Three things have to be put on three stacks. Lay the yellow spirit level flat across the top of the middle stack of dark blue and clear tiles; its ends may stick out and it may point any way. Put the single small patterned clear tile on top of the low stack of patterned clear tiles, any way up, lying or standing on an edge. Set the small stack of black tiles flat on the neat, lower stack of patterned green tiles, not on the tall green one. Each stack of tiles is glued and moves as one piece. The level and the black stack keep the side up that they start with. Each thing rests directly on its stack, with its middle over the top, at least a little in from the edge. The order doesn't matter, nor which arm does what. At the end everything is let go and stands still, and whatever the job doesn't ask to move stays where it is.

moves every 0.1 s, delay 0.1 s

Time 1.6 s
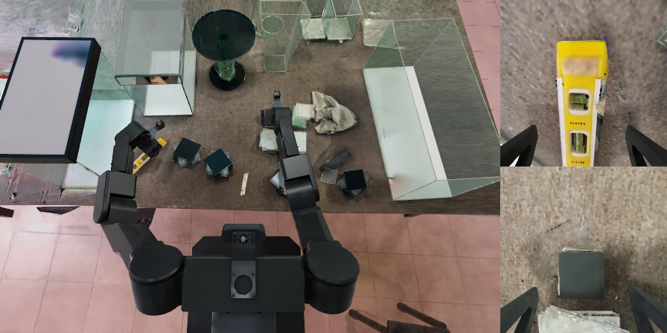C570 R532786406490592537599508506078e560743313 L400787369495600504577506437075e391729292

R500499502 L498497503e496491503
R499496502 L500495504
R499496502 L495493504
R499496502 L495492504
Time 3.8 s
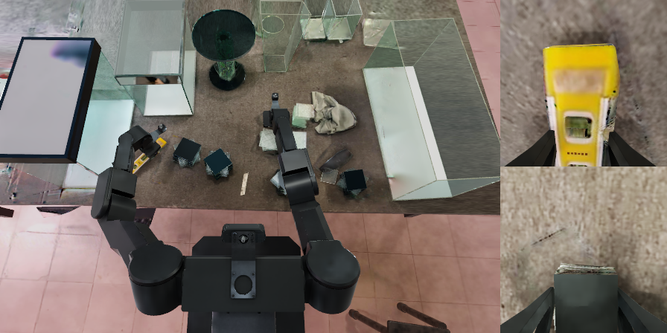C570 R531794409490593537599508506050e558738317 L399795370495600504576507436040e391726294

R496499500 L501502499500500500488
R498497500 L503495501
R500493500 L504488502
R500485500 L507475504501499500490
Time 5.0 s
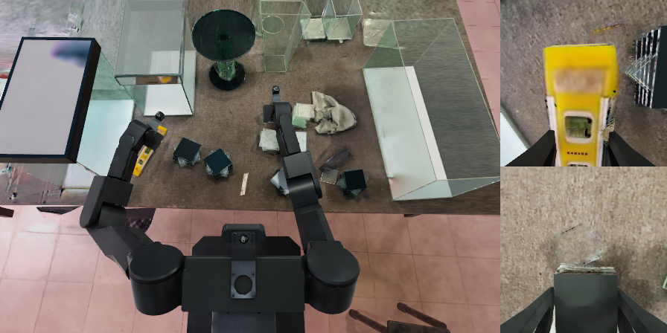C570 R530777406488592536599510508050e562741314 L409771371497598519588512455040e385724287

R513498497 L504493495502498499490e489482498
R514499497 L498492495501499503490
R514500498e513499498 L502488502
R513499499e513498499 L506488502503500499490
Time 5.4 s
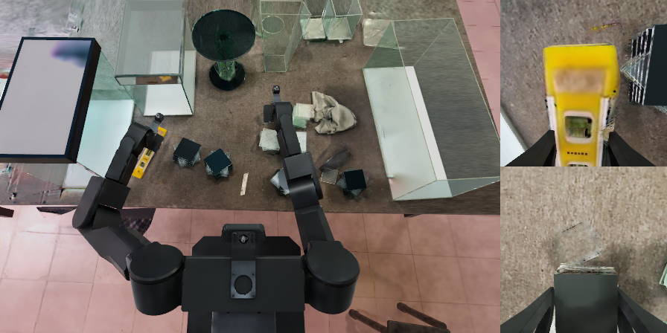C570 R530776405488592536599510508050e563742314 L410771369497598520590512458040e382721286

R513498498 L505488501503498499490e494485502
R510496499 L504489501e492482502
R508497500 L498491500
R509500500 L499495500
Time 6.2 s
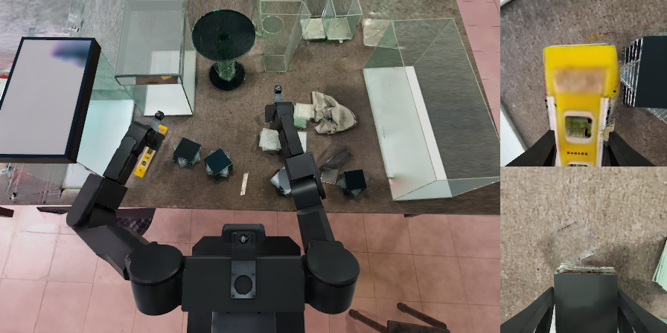C570 R532775405489592537599509507050e565741314 L412768369497597523591512460040e380717286

R504501499 L499497500
R501501499 L500498501
hold
hold
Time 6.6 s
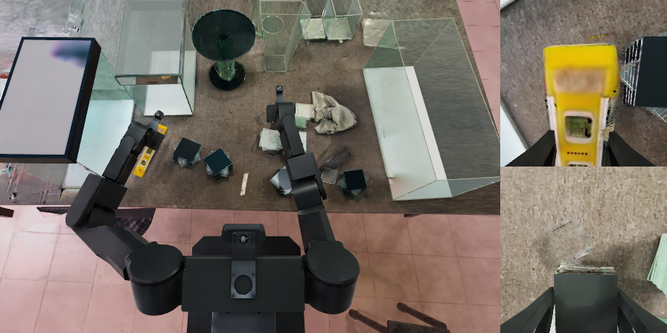C570 R534775404489592537599509507050e566741314 L412767370497597524591512460040e380716286

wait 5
R500496499 L509501499
R501492498 L517502498498500500490
R508489491501501500490 L540503495496500500490
R515488484501502500490 L559504495496500500490e519504526
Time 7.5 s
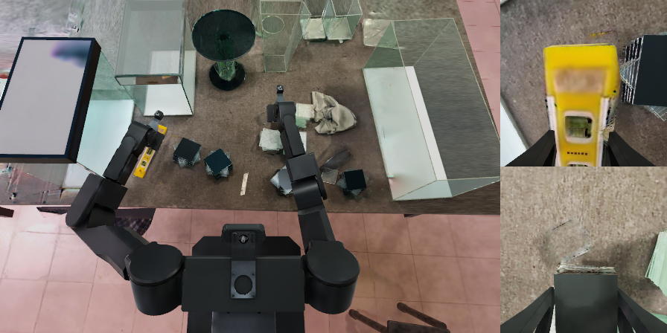C570 R534773403489593536599509507050e567742313 L413767368495598521593512464040e381717288

R524495474 L579503496496503499490e527505535
R529499469501502500490 L579501493495504501490
R530500468501503501490e533516471 L576502493496502500490
R528499470502502501490e534511473 L576504492495502500490
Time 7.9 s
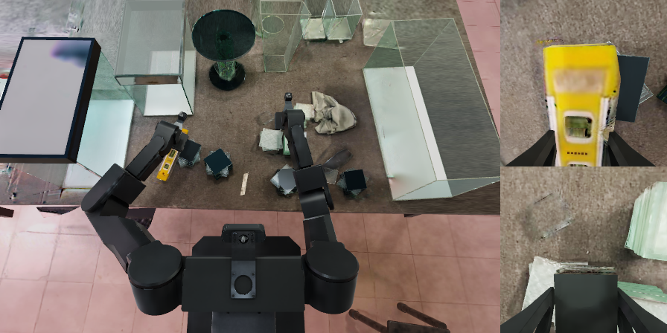C570 R543773393490593535600509503050e575748305 L437768366494599513594510467040e391718299

R525499475503500499490 L572502492494502501490e540477547
R517503476502501500490 L571501494495502501490
R509508481 L562504494497502502490
R508509487e516501488 L555509493496501501490e544496528
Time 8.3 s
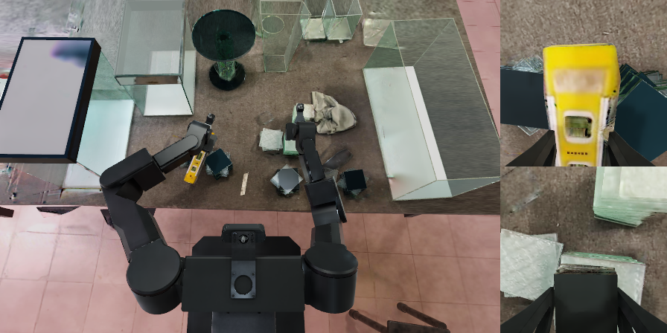C570 R553775382493593537600507502050e585752295 L464769364494600507594508467040e405712315

R506508494e515496495 L533515495496500501490e531496518
R506508498 L519516501
R498508499 L507515502
R496510498 L504515500
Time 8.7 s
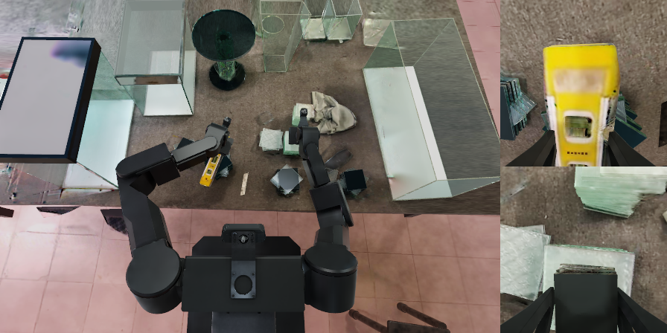C570 R556777381493592538600507501050e590752293 L475773363494600503594507467040e415711322

R496508498e504497502 L505511498e507495505
R496506498e504496502 L505510495e506494505
R502503500 L502503498500502503490
R503500502 L504500501
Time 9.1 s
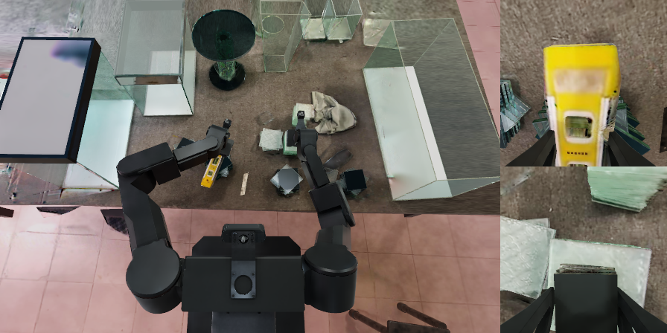C570 R554780379492592537600508502050e591751292 L476776362494600501594506468040e416710322

R502500502 L504501501
R502500502 L505500502
R502500502 L504500501
R501499502 L502500501
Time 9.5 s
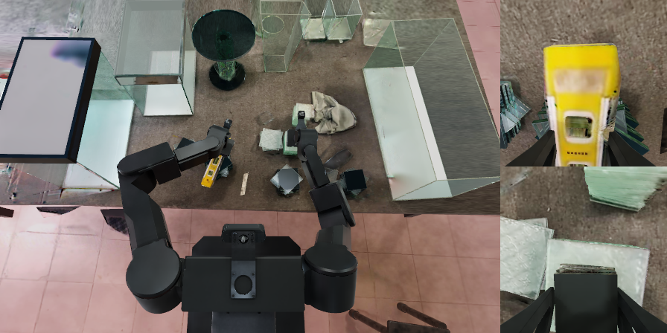C570 R554780379492593537600508502050e591751292 L476776362493600502594507467040e417710323

R501498502
R500498502
R500498502
R500498501
hold
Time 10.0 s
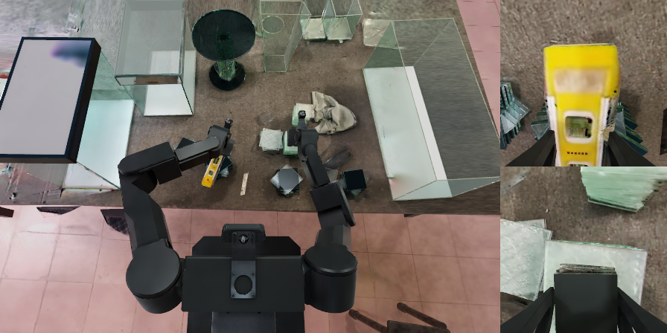C570 R555780380492593537600508501050e591751292 L476776362493600502594507467040e417710323

hold
hold
R499500500500500500526 L500500500500500500527
R499500500500500500526 L500500500500500500527
R499500500500500500520 L500501500500500500520
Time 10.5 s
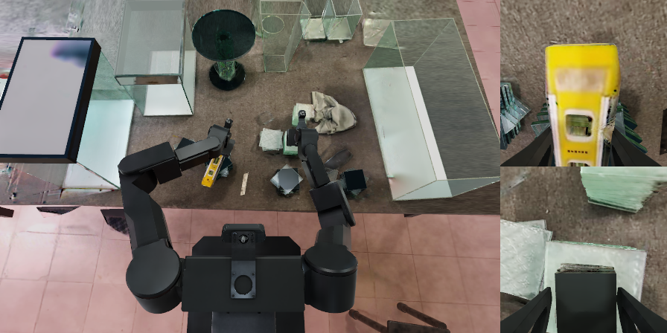C570 R555780380492592537600508501063e591751293 L477776362493600502594507467054e417710323

hold
hold
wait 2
R500494497 L499497498
R501487494 L499493497
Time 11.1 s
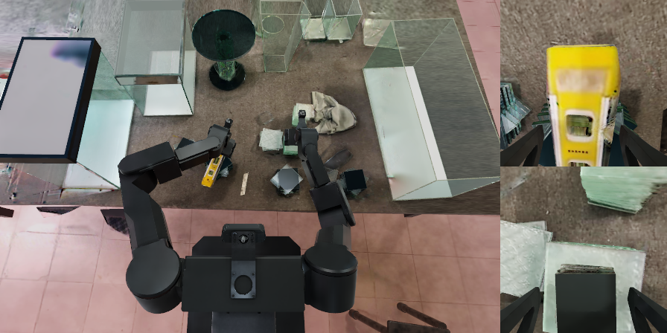C570 R555779380492593537600508501074e592751293 L477776362493600502594507467065e417709323

R512479483499498499500 L497483495
R524476472498496498500e539484487 L495473493e490469504
R539487462497496496500e553479475 L487471491505501497500e477467498
R547502453495494493500 L472474491509501496500
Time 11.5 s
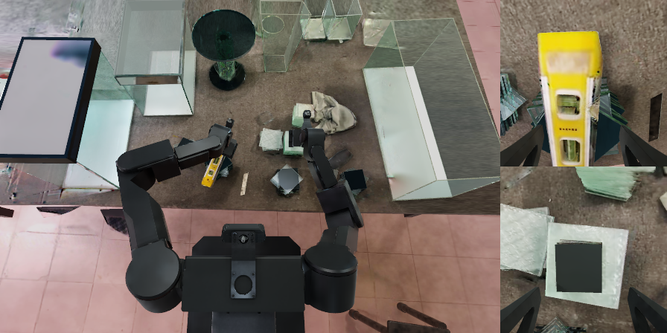C570 R560771373490594534600509503074e599748290 L478770360494600502594506466065e415705323

R541512448493493495500 L461486485510499494500
R539513448492493496500e546478459 L462492481511500492500e447497467
R540508454494494496500e546468463 L468497477509501492500e453499466
R544505458495494493500 L470498477506501493500
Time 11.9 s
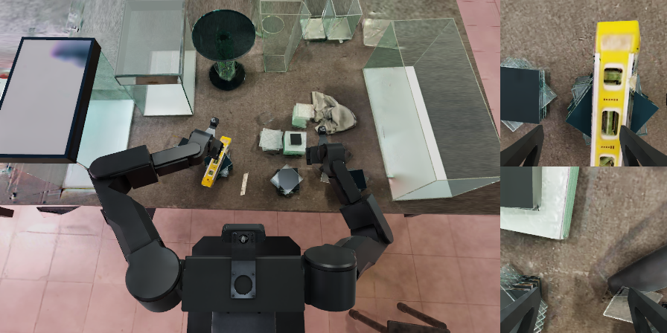C570 R577774355492597524599505511074e617740276 L465763358502598521594505468065e400699316

R529510462495495497500 L477500481505501494500
R521510469496497498500 L480499485504500495500
R513507479497497498500e519473490 L487499488503500497500
R510506486497498498500e518470499 L490499491
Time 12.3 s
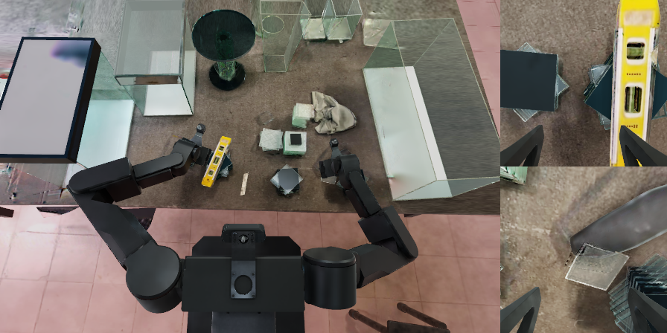C570 R588777343495598519599502516074e628731266 L457762354508595529594502467065e389699306

R508503491497497496500 L495500493
L495501495
R497500500 L495501496
R496501499 L495501496
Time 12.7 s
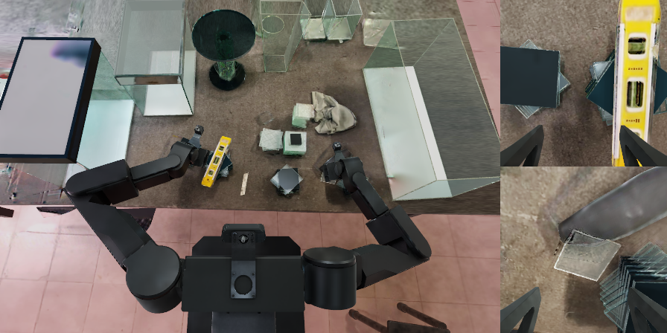C570 R591778340498599517599499517074e632724265 L457762353509595529594501467065e388699305

R497501500 L495501496
R497500499 L497502496
R498500500 L499501498
hold
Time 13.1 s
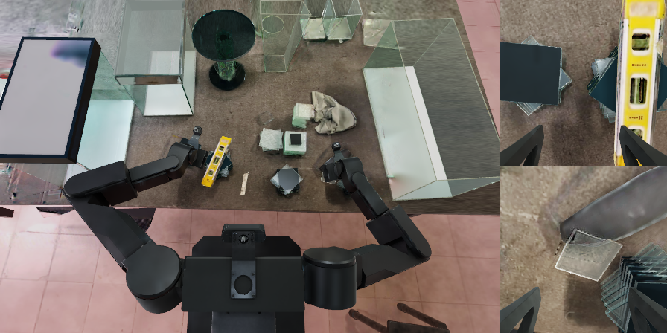C570 R591778340498599517598499518074e632724265 L455762352509595529594501467065e387699304

hold
hold
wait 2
R501501500500502499460
R501502500500504497460
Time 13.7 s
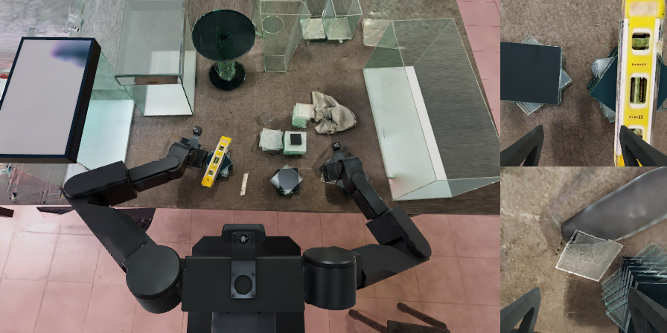C570 R591778340498599517598500517068e632724266 L455762352509595529594501467065e387700303

R502503502500507493460
R500505503499510490465e496496521
R497508504499512489481e492496529
R502507504499513484500
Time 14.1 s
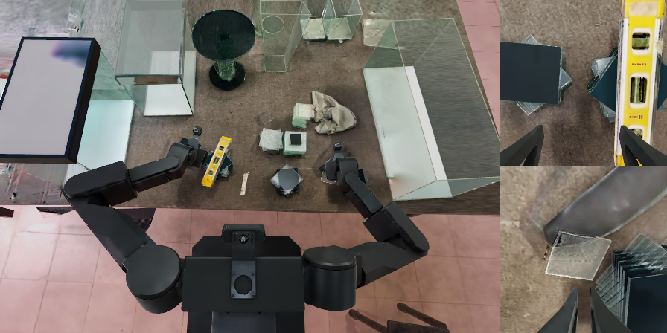C570 R593780341511598515599489504005e631724271 L455762352509595529594501467065e387700303

R502509502498515486506
R497514502497514489506
R507513504497511487506
R512514504496510488505
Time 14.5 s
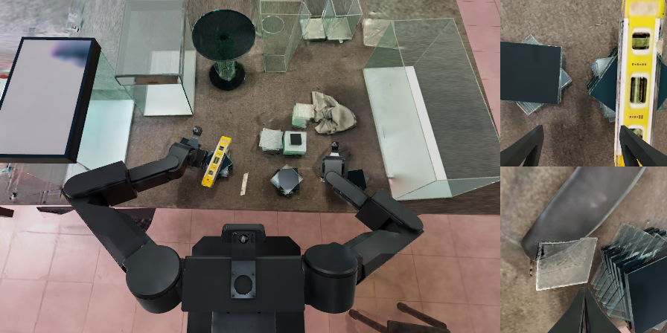C570 R594782342532594509594470484001e627721284 L455762352509595529594501467065e387700303

R510520500495509491505
R508520500495506492505
R506515500496505495505
R505509502498504496505
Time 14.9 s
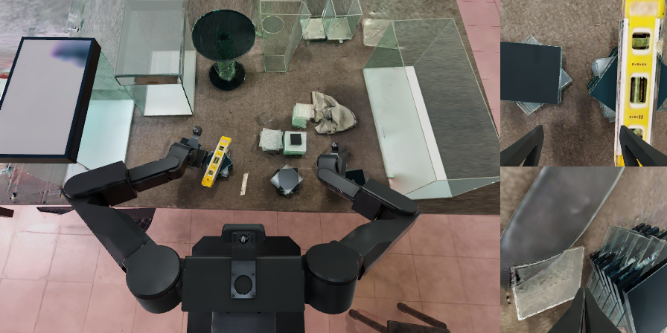C570 R598788342543590500588458477001e623717294 L455762352509595529594501467065e387700303

R503504502500502498505e495495510
R500503501500501499505e497495507
R501499502500500499505
R500501501500500500505
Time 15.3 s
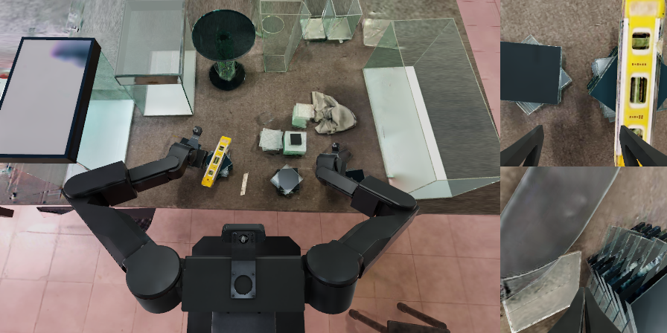C570 R599789341545589498586456476001e621715297 L455762352509595529594501467065e387700303

R500500502501501500505
R500500501501501500505
R500501501500500499505
R503506501500500500505
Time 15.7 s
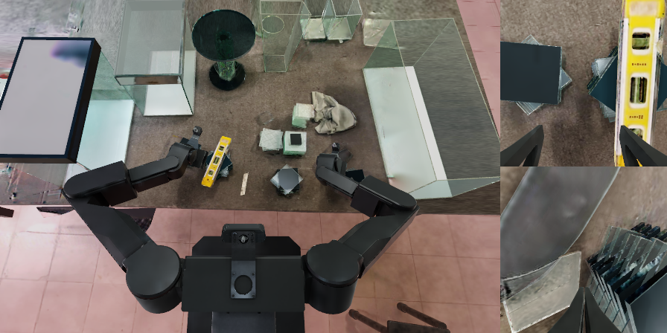C570 R599789341545589498586456475001e621715297 L455762352509595529594501467065e387700303

R506510503500500500505
R507513499499501500505
R507517494498502500505e498499503
R504516493498501500505e498497505
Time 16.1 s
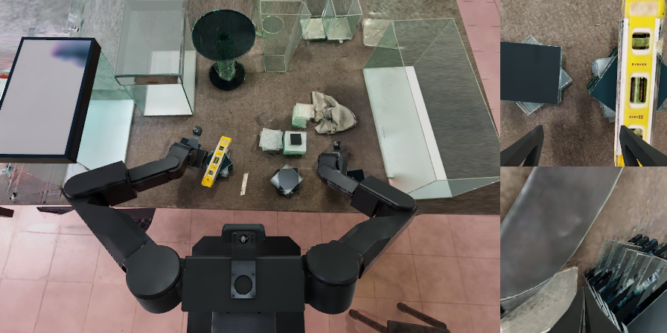C570 R601792343545590499586457475001e621716296 L455762352509595529594501467065e387700303

R505508499500499498505
R503502502501500500505
R502501500499501500505
R496501499499501500505
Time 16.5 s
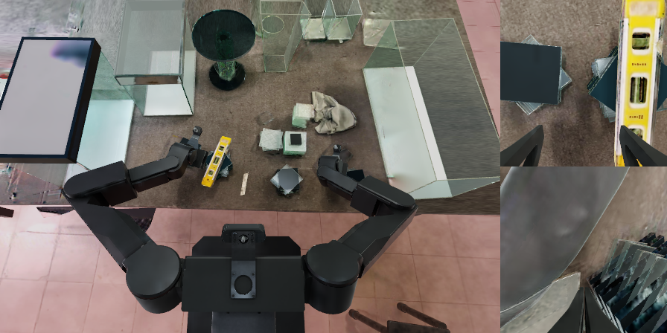C570 R602795342545589499586456476001e620716297 L455762352509595529594501467065e387700303

R491501499500501500505
R485501501500500500505e490495515
R481501502500499500505e488494518
R481498504500497500505
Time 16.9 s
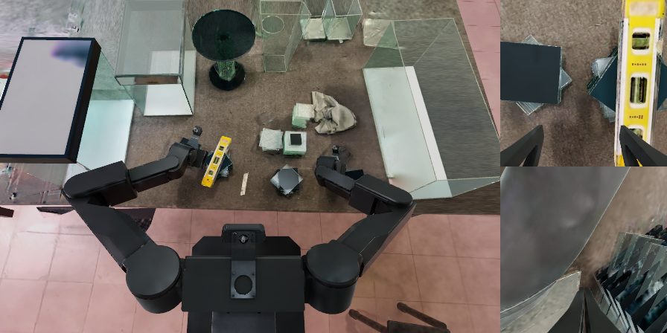C570 R600795342545589497585455473001e619715300 L455762352509595529594501467065e387700303

R481501500500498501505
R485493498500498501505
R484485499499498501505
R483482502505497504518e503486504
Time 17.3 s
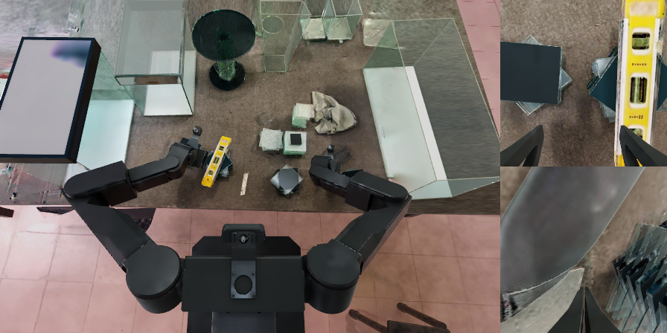C570 R595794341545589496586455474001e616714303 L455762352509595529594501467065e387700303

R483484502511496507518e510493493
R484489492510496510533
R491492489511497511524
R499500485505499507514
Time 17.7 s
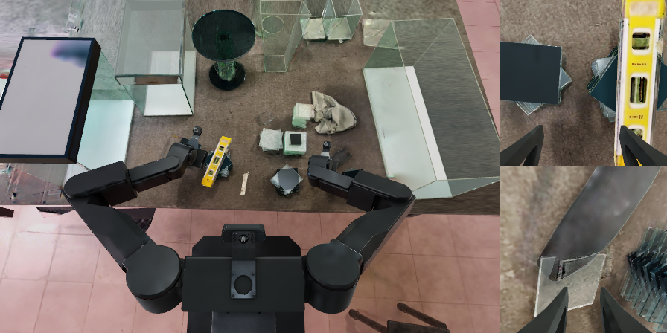C570 R587788345536592513591468472032e618713302 L455762352509595529594501467065e387700303

R496500485503499506524
R493497492505499506523
R495498489505499507514
R499500488504499505500
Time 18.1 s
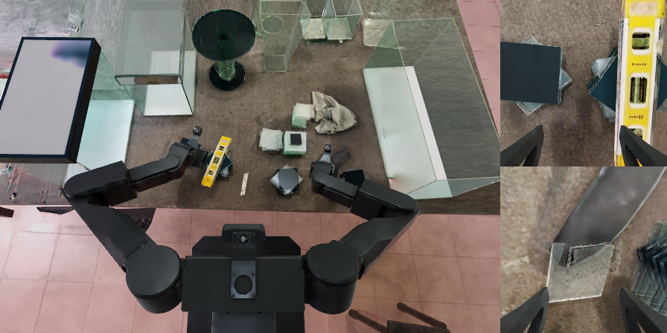C570 R584787343528594522594479472061e622717294 L455762352509595529594501467065e387700303

R499500489505499507516
R497500491507499510516
R501502489505500511510e513515461
R504503490503501511500e512512464
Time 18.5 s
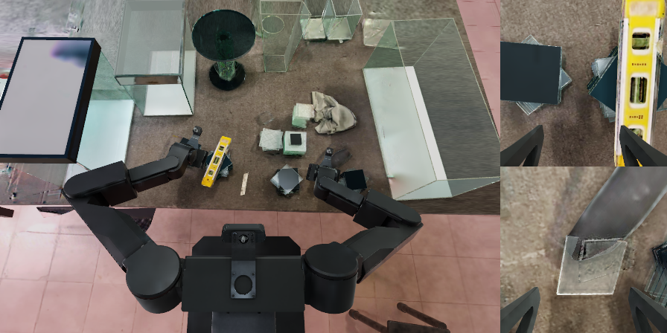C570 R582787341516594532596493473076e626721285 L455762352509595529594501467065e387700303

R506501494502502508500
R506499495501501504500
R505499496
R504501494
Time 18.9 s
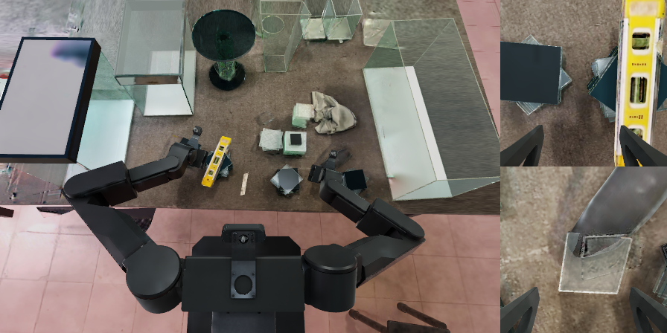C570 R582787341507593535596503472077e629724277 L455762352509595529594501467065e387700303

R504502493
R504501494
R504501494
R503500496
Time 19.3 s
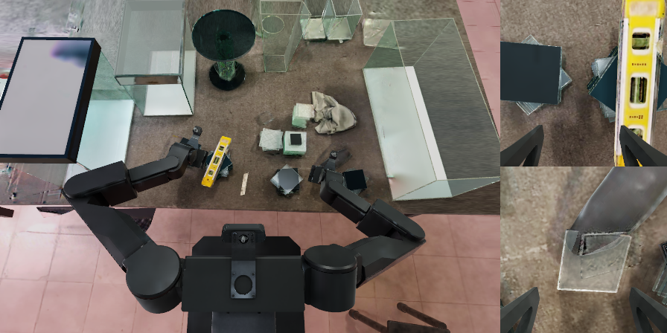C570 R582787340507594535596503472077e629724276 L455762352509595529594501467065e387700303

R501500498
hold
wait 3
R501500501499503500500
R501501502500505500500
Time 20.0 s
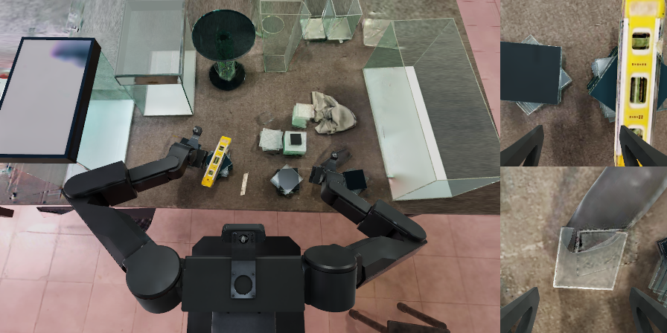C570 R583787339507594534596503472077e629724276 L455762352509595529594501467065e387700303

R499501507501509501500
R499503509500513501500
R494513511500509502500
R494519513500505501500
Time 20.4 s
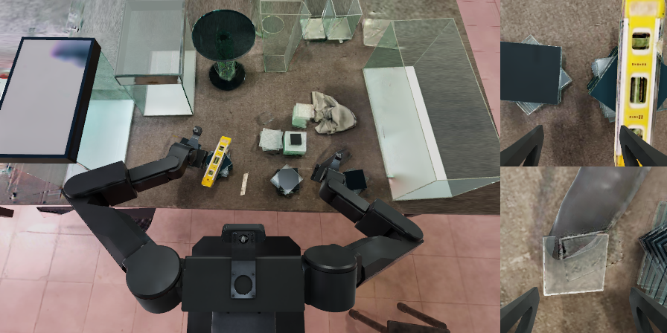C570 R585787340512594533591503459077e628726276 L455762352509595529594501467065e387700303

R501520509499504500500
R500520506
R499516504
R498513504
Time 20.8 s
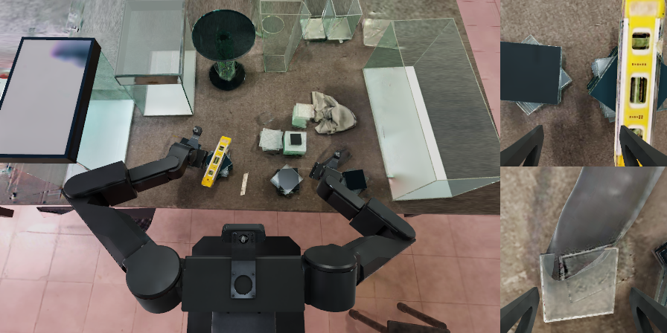C570 R586793343513594533590502456077e625729277 L455762352509595529594501467065e387700303

R496509502500500501474
R496507501500500501474e495509498
R495505500499500501485
R495505501499500500490
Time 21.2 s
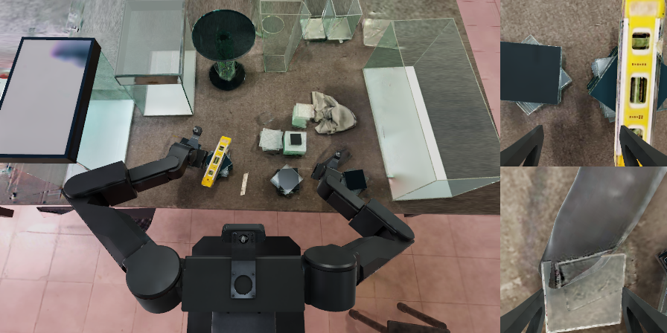C570 R587794344513594533590503456062e625731277 L455762352509595529594501467065e387700303

R495505502500500500490
R495504503500500500490
R495497502
R496490501
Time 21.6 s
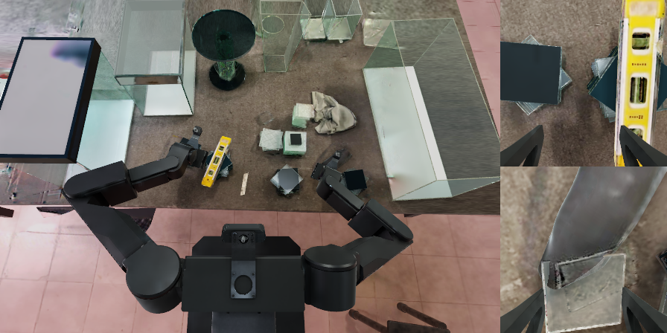C570 R586795344513594533589503455062e624731277 L455762352509595529594501467065e387700303

R493475503
R491460508
R489455516505498500490
R492459517505498499490
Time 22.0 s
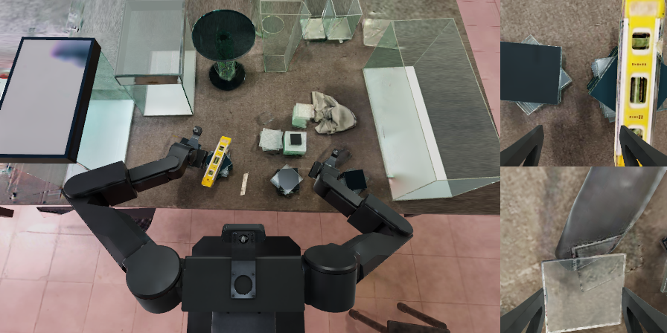C570 R582788344512595529589503455062e624729281 L455762352509595529594501467065e387700303

R496473510503499499490
R498480509503499499490e500494507
R502487505
R501492503
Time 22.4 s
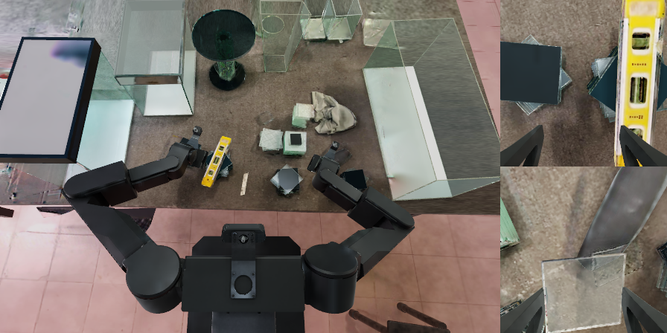C570 R580780347513594531590503456062e623725286 L455762352509595529594501467065e387700303

R501493502
R501493502
R501493502
R501493502
R501494502
R500495503
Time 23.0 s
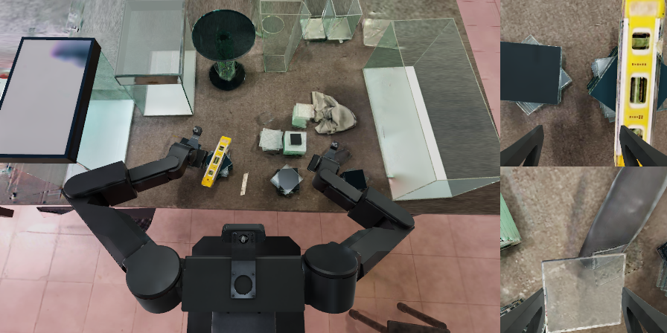C570 R580780347512594531590503456062e623725286 L455762352509595529594501467065e387700303

R501496502
R501497502
R502499500
hold
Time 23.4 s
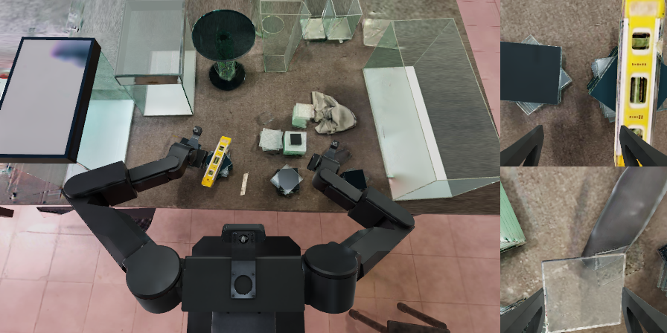C570 R579779348512594532590504456062e623725286 L455762352509595529594501467065e387700303

hold
hold
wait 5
R499493500
R498485501
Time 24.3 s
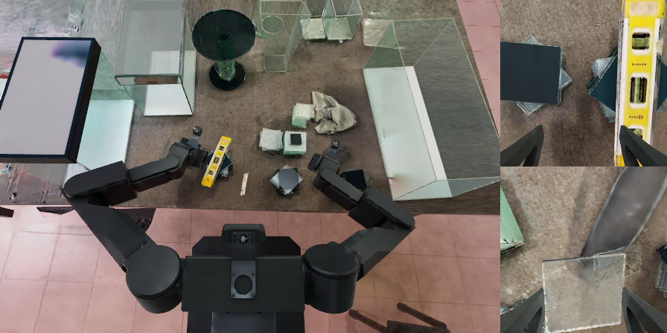C570 R580778348512594532590504456062e623724287 L455762352509595529594501467065e387700303

R486473513500499499490
R473470521499499499490
R456478534500498500490
R441493539499497501490
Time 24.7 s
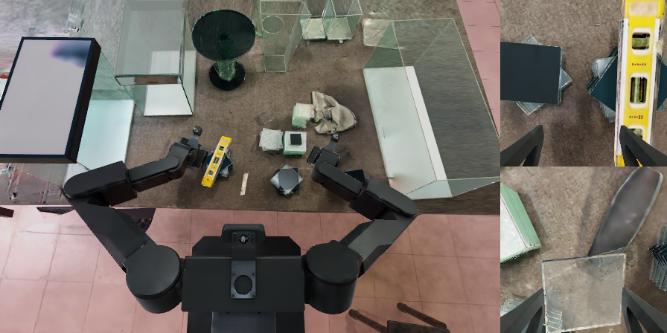C570 R576768353513594531589502454062e620717296 L455762352509595529594501467065e387700303

R439504539496498500490
R444502540497500499490
R448500542
R446502540497501499490
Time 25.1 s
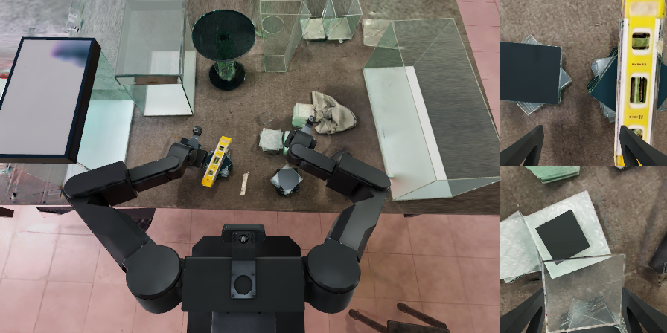C570 R554766368512595530590502456062e602715315 L455762352509595529594501467065e387700303

R447506537495500500490
R449506537496501500490
R463521528497502499490
R472536520498502500490
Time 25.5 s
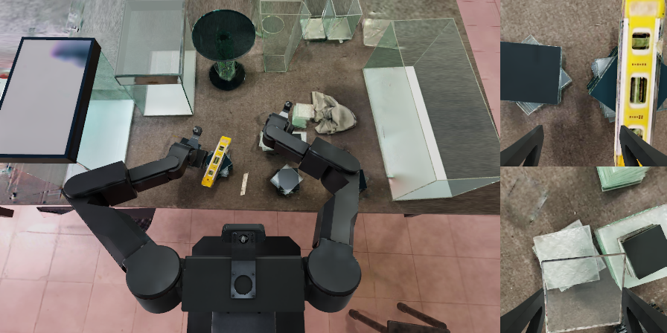C570 R534767382512595527591501458062e581714326 L455762352509595529594501467065e387700303

R487548506497503500490
R496559493494503500490
R498549491495502500490
R497534495497502500490
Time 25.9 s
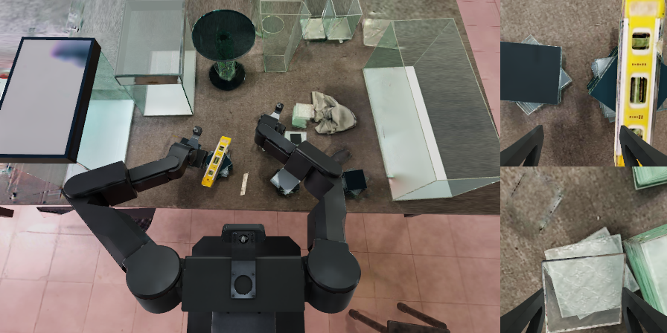C570 R530781386513596527590500456062e571723325 L455762352509595529594501467065e387700303

R493521497
R491516496
R492513494e492512495
R493511493e493511495
